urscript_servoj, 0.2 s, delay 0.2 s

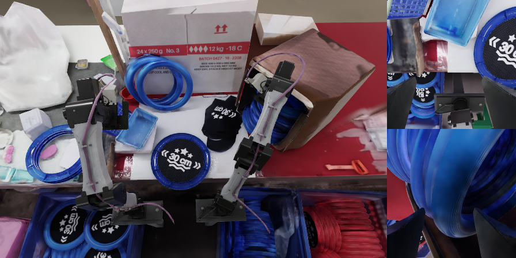R joints -27 114 129 -74 2 -71, 394 -440 269, 44 -27 -86, 56 -66 50, 62. L joints 11 85 111 -87 5 10, 272 233 315, 48 0 -88, 0 -100 0, 87. Camera -122 -49 995, 48 -2 -88, -3 -100 1
servoj([-0.4751, 1.9878, 2.2468, -1.2847, 0.0344, -1.2336]) # right
rq_move(72) # right
servoj([0.1852, 1.4816, 1.9327, -1.5270, 0.0849, 0.1662]) # left
rq_move(0) # left

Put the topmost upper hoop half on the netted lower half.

servoj([-0.4758, 1.9803, 2.2379, -1.2854, 0.0257, -1.2338]) # right
